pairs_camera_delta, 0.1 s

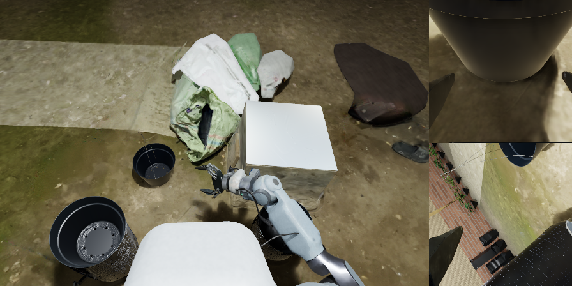R -68 145 1053, -85 -4 52, 19 90 38, 101. L -496 595 1133, 44 -35 83, 86 44 -27, 101. Camera 1349, 4 -58 -81

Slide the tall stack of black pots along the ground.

R: position x=+1 y=+0 z=+3 rotation rx=-0.1 ry=+0.4 rz=+0.2 | L: position x=+1 y=-1 z=+1 rotation rx=+0.0 ry=+0.1 rz=-0.1
